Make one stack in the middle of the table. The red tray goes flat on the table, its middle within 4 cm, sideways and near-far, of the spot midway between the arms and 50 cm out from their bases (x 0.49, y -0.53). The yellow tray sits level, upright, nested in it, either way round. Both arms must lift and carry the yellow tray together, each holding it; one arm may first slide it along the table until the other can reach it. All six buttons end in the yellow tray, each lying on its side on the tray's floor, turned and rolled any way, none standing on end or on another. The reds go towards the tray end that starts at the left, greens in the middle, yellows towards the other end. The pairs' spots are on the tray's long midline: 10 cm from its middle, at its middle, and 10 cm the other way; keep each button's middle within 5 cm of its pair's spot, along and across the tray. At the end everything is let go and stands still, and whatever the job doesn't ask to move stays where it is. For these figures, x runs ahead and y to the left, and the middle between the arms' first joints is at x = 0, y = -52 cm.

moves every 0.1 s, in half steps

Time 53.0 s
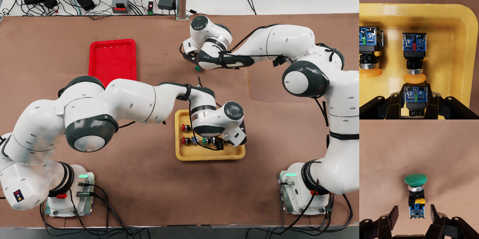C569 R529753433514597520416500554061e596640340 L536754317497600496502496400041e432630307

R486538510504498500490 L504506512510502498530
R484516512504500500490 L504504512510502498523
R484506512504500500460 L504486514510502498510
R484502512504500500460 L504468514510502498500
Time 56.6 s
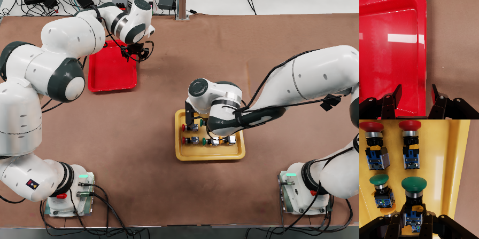C569 R534742336526597501499500600030e601600303 L432742426472596495595529508056e402623334

R516488496 L488500500
R506490498 L490500502
R500494498 L492500502
R496500500 L496500502
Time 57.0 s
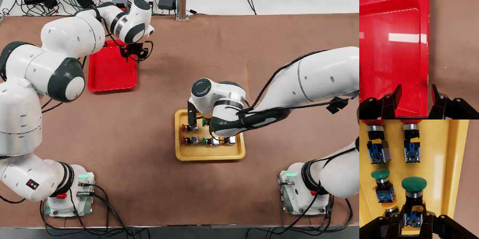C569 R536740335526596501499499600030e603598301 L431741426471596495595529508056e402623334

R494504500
R496506500
R496506502
R494506500
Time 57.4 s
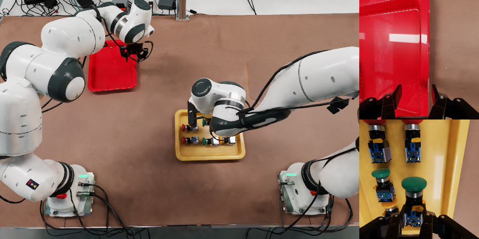C569 R536740336526597501498499600030e603598301 L431742426470595495595530508056e402624334

R494506500
R494506500
R494506500
R494506500
R494506500
R494504500
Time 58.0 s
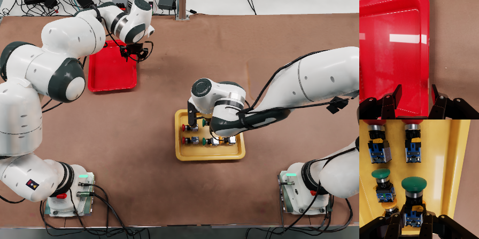C569 R535740335526597501498499600030e603598301 L431741427470595496595530507056e402624334

R494502500
R496500502
R496498502
R496498502
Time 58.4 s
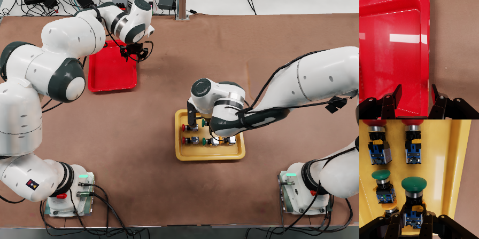C569 R535741335526597501498500600030e603599302 L431741427470595496595530508056e402624334

hold
hold
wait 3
R498512502 L502520504
R494524504 L504540510
